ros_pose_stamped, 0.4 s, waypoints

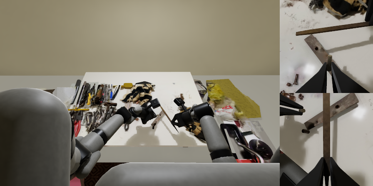R 480 -118 83, 25 50 -83, 46 -81 -36, 9. L 529 -19 74, 26 -70 -66, -95 -29 -7, 7. Base. Camera 64 61 738, 70 1 -71, 1 -100 0
right_pose: {position: {x: 0.4804, y: -0.1177, z: 0.0832}, orientation: {x: -0.934, y: -0.202, z: -0.185, w: 0.230}}
right_gripper: {position: 0.0091}
left_pose: {position: {x: 0.5288, y: -0.0189, z: 0.0736}, orientation: {x: 0.725, y: -0.553, z: 0.348, w: 0.219}}
left_gripper: {position: 0.0070}
base: {forward: 0.0000, left: 0.0000, turn_left: 0.000}

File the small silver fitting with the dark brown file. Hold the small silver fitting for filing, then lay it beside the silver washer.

right_pose: {position: {x: 0.4777, y: -0.1122, z: 0.0828}, orientation: {x: -0.917, y: -0.235, z: -0.183, w: 0.263}}
right_gripper: {position: 0.0000}
left_pose: {position: {x: 0.5342, y: -0.0235, z: 0.0728}, orientation: {x: 0.739, y: -0.486, z: 0.399, w: 0.242}}
left_gripper: {position: 0.0000}
